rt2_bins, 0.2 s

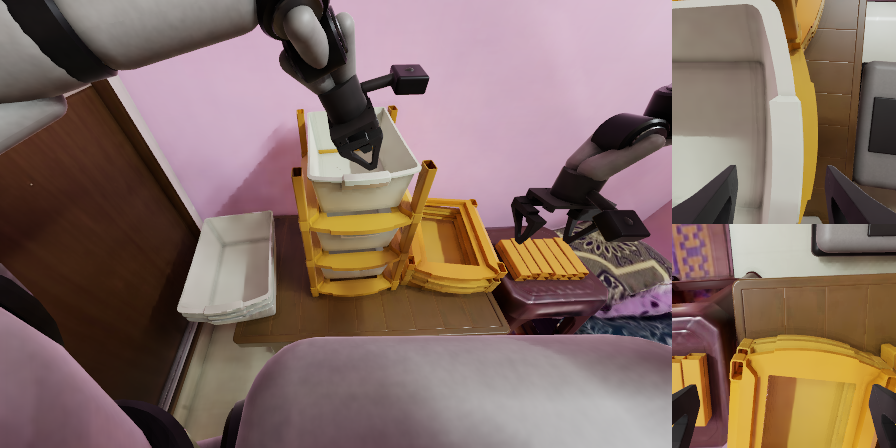R 358 -337 369, -19 0 -98, 1 100 0, 89. L 431 5 508, 15 -42 -90, -99 -10 -13, 44. Base. Camera 64 59 721, 69 1 -72, 0 -100 -1

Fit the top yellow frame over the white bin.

0 129 128 123 128 127 127 3 127 132 137 126 127 130 127 128 128 128
